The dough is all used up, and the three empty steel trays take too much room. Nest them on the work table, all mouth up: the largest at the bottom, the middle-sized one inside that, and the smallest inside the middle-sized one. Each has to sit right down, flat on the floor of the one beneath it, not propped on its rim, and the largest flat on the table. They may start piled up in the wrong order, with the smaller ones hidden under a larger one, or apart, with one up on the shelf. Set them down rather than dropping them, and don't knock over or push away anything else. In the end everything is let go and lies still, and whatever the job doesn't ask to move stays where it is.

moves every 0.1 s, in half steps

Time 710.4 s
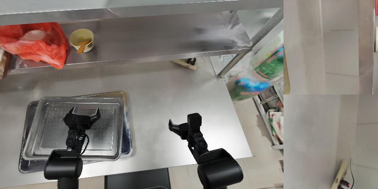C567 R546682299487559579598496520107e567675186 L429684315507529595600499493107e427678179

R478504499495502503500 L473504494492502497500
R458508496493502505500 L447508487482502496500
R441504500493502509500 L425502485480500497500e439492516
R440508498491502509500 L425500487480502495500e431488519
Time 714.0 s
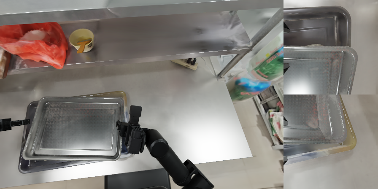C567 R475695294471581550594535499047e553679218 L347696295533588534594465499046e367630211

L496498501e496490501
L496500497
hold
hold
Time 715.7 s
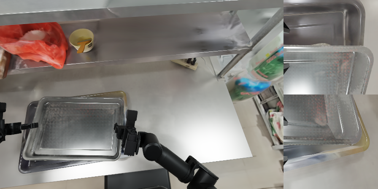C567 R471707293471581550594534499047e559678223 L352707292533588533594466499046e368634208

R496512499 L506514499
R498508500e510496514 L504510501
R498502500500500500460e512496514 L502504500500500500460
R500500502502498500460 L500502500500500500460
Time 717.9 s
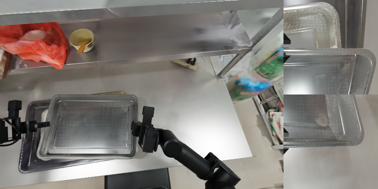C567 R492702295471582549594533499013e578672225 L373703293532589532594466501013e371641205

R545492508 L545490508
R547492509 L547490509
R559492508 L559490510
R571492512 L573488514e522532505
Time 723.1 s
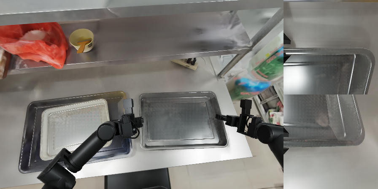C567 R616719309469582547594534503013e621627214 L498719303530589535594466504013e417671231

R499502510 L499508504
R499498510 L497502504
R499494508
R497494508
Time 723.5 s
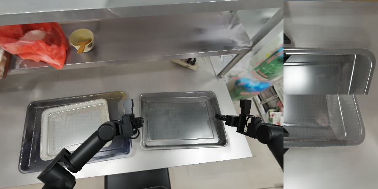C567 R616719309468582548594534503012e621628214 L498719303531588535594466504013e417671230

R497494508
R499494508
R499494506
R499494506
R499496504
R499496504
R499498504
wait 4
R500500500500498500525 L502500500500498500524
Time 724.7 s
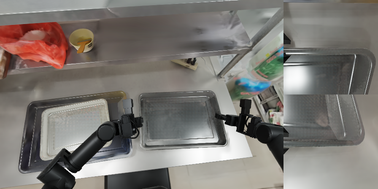C567 R615719310468581548594535504014e621628214 L497719303530588535594466504014e417671230

R500500500500498500525 L502500500500498500524
R502502498500500500519 L502500498500500500519
R503506492 L500502498500500500505
R501506492 L500504498
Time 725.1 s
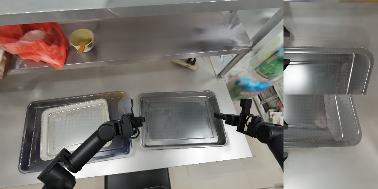C567 R615719310468581549594535504036e621628214 L498719304531588536594466504035e417671230

R501504496
hold
R510476499 L492480499
R518450501 L484460498
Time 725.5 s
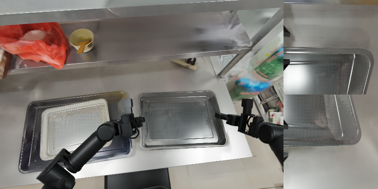C567 R616717310467581549594535504036e621627214 L497718303530588535594466505035e417671230

R510420501 L472434500
R499408496498498500500 L461416503
R467442493498496500500 L449436503
R440480494500496500500 L443464502
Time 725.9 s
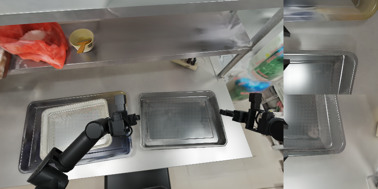C567 R616702310468582548594534505036e623620211 L490704303531588536594465504035e410668230

R423498487498496502500 L438480497500498500500
R450498495 L460486498
R450498495500496502500 L458496496
R436500493498496502500 L447502492500498498500e448476483
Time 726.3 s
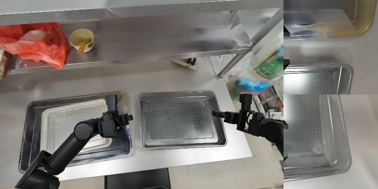C567 R604702309467582546594534506036e623622209 L480702302531588536594465505035e403666228

R422500493 L432502495e441472478
R448500495e494520497 L456502496
R448500495500496502500e494520499 L458500496
R436500497 L447500492500498498500
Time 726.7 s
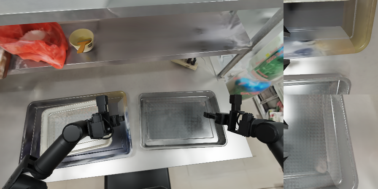C567 R590702307466583544593535507036e622625209 L468702301531588537593464506035e393661223

R422498495498496502500 L432502495
R446500494 L458502494
R450498497500496502500 L456502496500498500500
R436500495500496502500 L447500492
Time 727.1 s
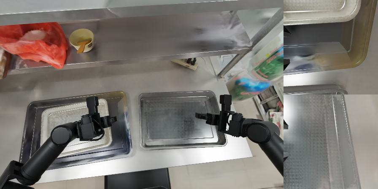C567 R578703306464583543593536508036e622626211 L458702300532587537593463508035e386657218

R424500491 L432502495500496500500
R448498495498496502500 L458500496
R448498495 L456502494
R438498497500496500500e490528513 L447500492500498500500
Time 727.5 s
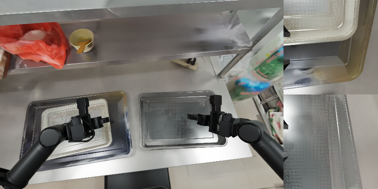C567 R567703305463584541593536509036e621627213 L447703299531587538592463509035e380651214

R422500491e484540514 L432502495
R444496498 L458502496
R446496498499496504500 L456502496498498500500
R434498497 L445502492
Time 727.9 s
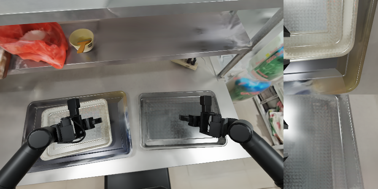C567 R555703303462584539592537511036e619633216 L437703298532587538592462510035e375646210

R422496493498496502500 L430502494500496500500
R444496496 L454502496
R446496498500496502500 L454504496
R434498495 L444502494500498498500
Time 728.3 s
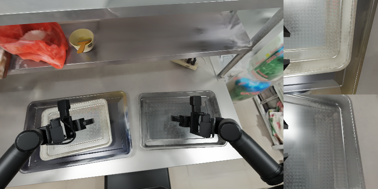C567 R543704302462585538592536512036e615641219 L427703297532587538592461511035e370639206

R420498491497496504500 L430502494
R446496494499496504500 L452504495e490482486
R446496496499496504500 L454504496500496502500e492484487
R436498495 L446502494
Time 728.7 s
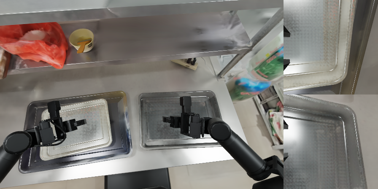C567 R532704301460585536592538513036e609648222 L416703296532586539591461512035e368633203

R420498493497496504500 L430502494
R446496496e466536513 L454502496
R448498497e464534513 L454502496498498500500
R438500495500498502500 L444502494500498498500
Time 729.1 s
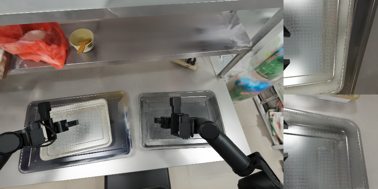C567 R519704300459585534591539514036e602656225 L406703295532586539591460513035e365627201

R422498491497494504500 L428502494500496502500
R450498497 L454504494
R448498497500498502505 L454504496500498500506
R438502495498498500505 L447502492500498498506
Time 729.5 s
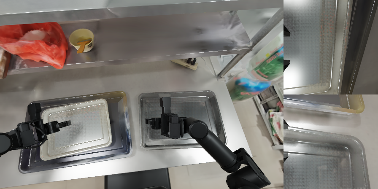C567 R510704299458585533591539515037e595661229 L397704294533586540590459514037e364621200

R422500491 L430502494
R450498497 L454502496
R448498495498498502500 L454502496500496500500
R438502497498498502500 L444502494
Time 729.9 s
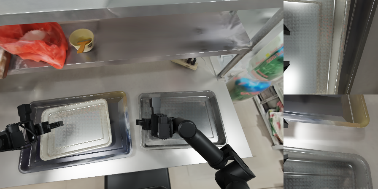C567 R496704297457585530590540516040e585666233 L385704293532585541590459516040e363615201

R422500493497496504500 L430504492
R452500495 L454502494
R450498495500498502500e456516508 L454502494498496500500
R440502496498498500500 L445502492
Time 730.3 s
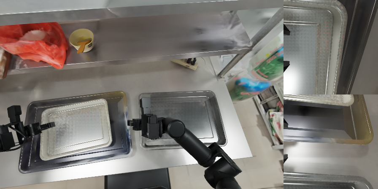C567 R484705296456585529590541517040e576669235 L374705291532586540590459517040e363614201

R423500489498496502500 L434502495
R450498497 L458498500
R452498495498496502505 L459498502502496498505
R448502497498498500505 L454498500502496498505
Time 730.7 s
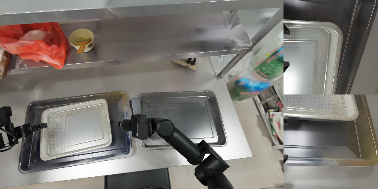C567 R474705295455585527589541518042e568671238 L366705291532586541589459518042e363616201

R444500494 L454500498
R454500496498498502500 L464500499
R468500498e489490523 L474500498
R474498498e497488524 L480498501
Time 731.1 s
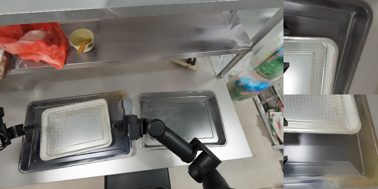C567 R464705294454585525589542519045e561671241 L357705290531586542589459519045e363619202

R480500499 L482500499
R482500497 L486502498
R484500498 L488500498
R484500500500498500500e499490518 L490500499500498498500
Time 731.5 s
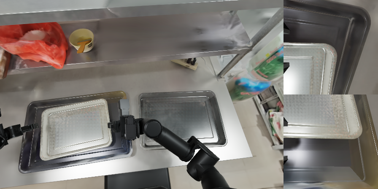C567 R461705294454585525589542519045e559671243 L354705290531585542589459519045e364620202

R484500500e503486523 L490500501
R490500503 L490502499
R490500499 L492502499
R494500499 L496502499
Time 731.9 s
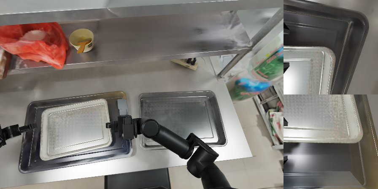C567 R458705293454585525589542520045e559669246 L352705290531585542589458520045e364621202

Re503494508
Re505494507
hold
hold
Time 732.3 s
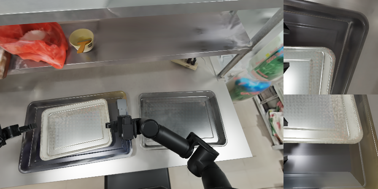C567 R458705294454585525589542520045e559669246 L352705290531585542589458520045e364622203

hold
R490516501 L507518507
R482534501 L516534514
R488526500 L514524512
R490524499 L511520508
